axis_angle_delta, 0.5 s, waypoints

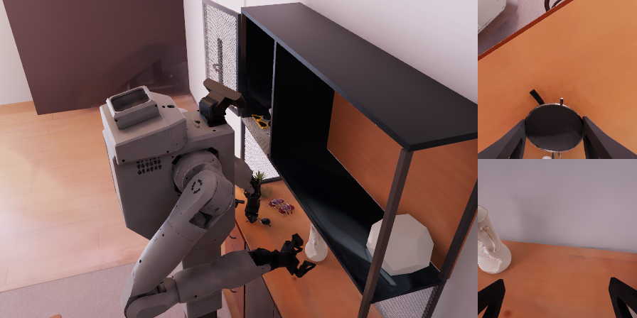R 366 -238 303, 93 2 -36, 2 -100 0, 89. L 417 326 19, 0 0 -100, 59 81 0, 48. Base. Head 17 57. Camera -327 -1143 1521, 34 75 -56, 91 -41 0

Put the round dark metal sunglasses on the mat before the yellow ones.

right gripper: 8.9
left position: 0.0 -0.2 4.3; rotation: -0.80 -0.50 -0.34 0.5; gripper: 4.4
base: 0.0 0.0 0.0
